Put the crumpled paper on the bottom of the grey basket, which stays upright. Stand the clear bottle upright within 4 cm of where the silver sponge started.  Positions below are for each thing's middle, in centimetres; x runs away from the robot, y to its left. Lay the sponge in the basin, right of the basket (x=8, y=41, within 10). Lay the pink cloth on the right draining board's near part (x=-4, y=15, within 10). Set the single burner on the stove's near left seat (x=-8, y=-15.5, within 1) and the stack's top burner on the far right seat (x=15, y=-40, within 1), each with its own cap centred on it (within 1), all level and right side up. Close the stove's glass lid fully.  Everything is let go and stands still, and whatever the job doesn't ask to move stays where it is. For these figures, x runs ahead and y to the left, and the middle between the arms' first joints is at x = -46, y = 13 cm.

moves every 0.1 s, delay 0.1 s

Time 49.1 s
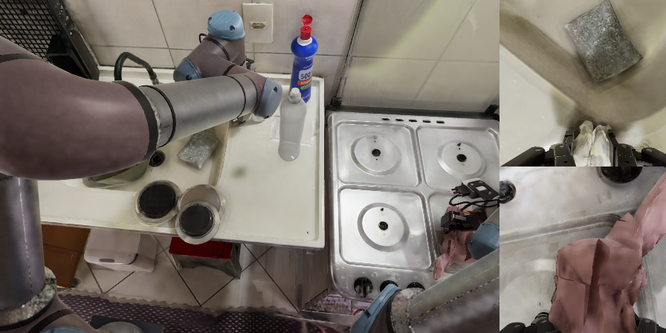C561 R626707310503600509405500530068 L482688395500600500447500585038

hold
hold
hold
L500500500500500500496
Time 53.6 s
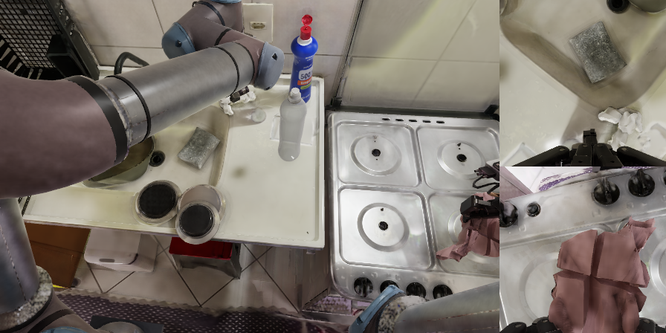C561 R626684309503600509405500530067 L482668396500600500450500586000

L507499525500525500540
L508499528500528500540
L508499529500529500536
L508499529500529500522
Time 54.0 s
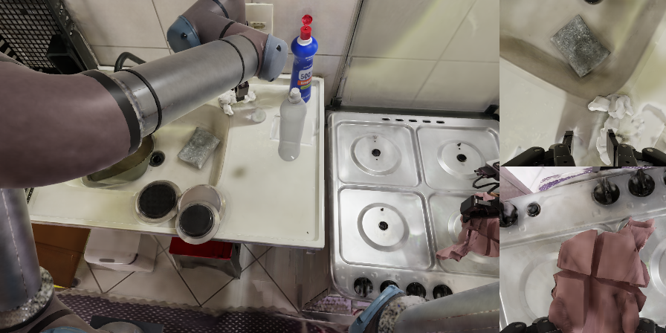C561 R626684309503600509405500530067 L484668402500600500469500595040

L508499530500530500522
L506499523500523500512
L504499516500516500500
L502499509500509500500
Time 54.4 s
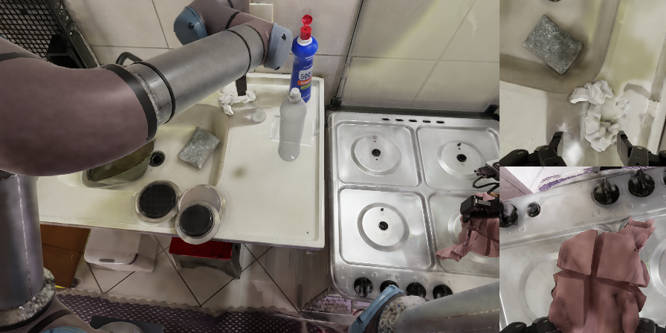C561 R626684309503600509405500530067 L486668408500600499491501600062

L501499505500504500500
L500499502
hold
hold
